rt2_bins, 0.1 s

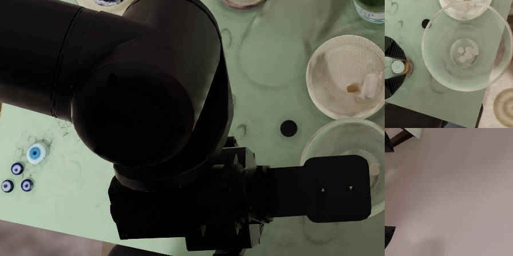R 471 -348 167, 79 19 -59, 24 -97 2, 94. L 173 -12 30, 1 0 -100, -97 -26 -1, 19. Camera 183 -173 859, 6 27 -96, 21 -94 -25

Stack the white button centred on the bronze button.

0 128 128 128 128 128 128 0 128 128 126 128 128 128 216
